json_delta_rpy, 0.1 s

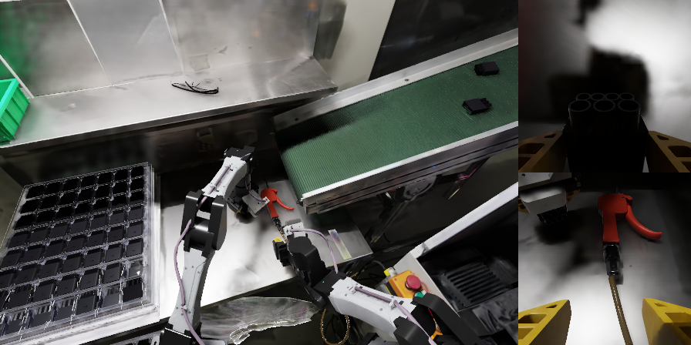R 306 -32 97, 81 30 -50, 35 -94 1, 47. L 456 123 46, -2 0 -100, -75 66 2, 50. Camera -59 30 841, 65 4 -76, 6 -100 0

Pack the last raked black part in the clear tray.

{"right": {"grip": 0.51}, "left": {"position": {"x": -1.1, "y": 16.0, "z": 19.6}, "rotation": {"roll": -0.3, "pitch": 0.2, "yaw": 3.1}, "grip": 0.41}}
